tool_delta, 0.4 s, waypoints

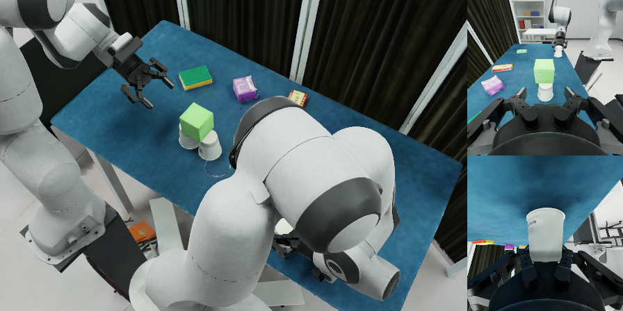R 117 1002 397, -62 50 60, -70 0 -72, 51. L -210 911 757, 72 50 -49, -56 0 -83, 85. Camera 1062, 0 85 52, 100 0 0

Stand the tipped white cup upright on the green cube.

R403485453499483537501 L558477471500526450500
